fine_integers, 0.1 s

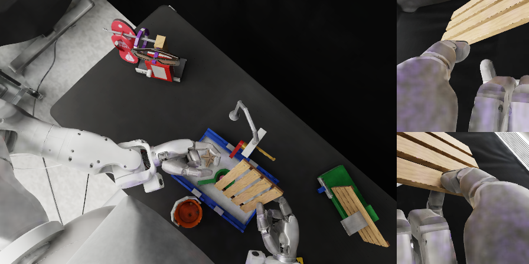R 355 -92 274, 5 96 29, -90 -8 43, 3, tips -36 -93 189, -34 -102 189, -19 -80 96, 0 -82 92, 20 -87 81. L 335 46 266, 18 -97 17, 88 8 -47, 21, tips -42 85 194, -39 112 195, -17 78 100, 1 80 93, 21 83 84. Camera 261 25 998, 15 14 -98, 68 -73 0
35520,-9190,27352,-7404,12854,16676,305,-3603,-9282,18880,-3425,-10204,18911,-1920,-7973,9633,21,-8215,9245,2008,-8743,8086,33528,4617,26569,6816,14361,-15376,2102,-4157,8491,19449,-3900,11219,19455,-1669,7837,10038,109,7985,9280,2083,8258,8437

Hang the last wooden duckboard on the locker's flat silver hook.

35908,-10102,26836,-7861,13405,16273,0,-3629,-9225,18910,-3430,-10216,18918,-1920,-7973,9633,21,-8216,9245,2003,-8750,8081,34784,4514,26666,6595,14463,-15314,2418,-4144,8515,19437,-3889,11186,19441,-1669,7837,10038,118,7972,9295,2083,8258,8437
